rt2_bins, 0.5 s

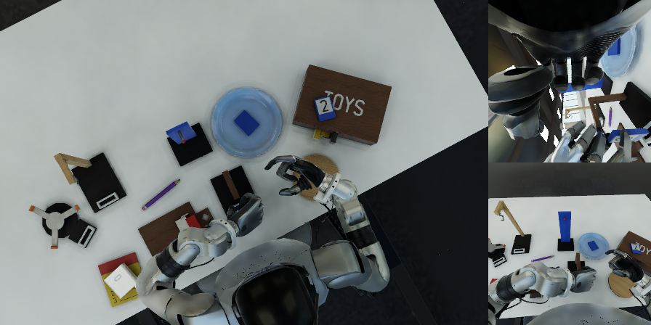R 189 -103 171, -4 92 39, -98 -10 15, 52, tips -10 -59 139, -11 -126 136, 5 -76 88, 19 -80 86, 30 -85 75. L 169 -13 81, 49 5 -87, -20 -96 -17, 40, tips -4 70 136, -5 124 135, 7 79 84, 22 81 85, 36 82 77. Camera 183 -22 1339, 6 -3 -100, -40 -92 0

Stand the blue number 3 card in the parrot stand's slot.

0 128 128 128 128 128 128 86 128 128 128 128 128 128 128 128 128 128 128 128 128 128 128 127 127 119 125 128 127 255 128 128 128 128 128 128 128 128 128 128 128 128 128 128 128
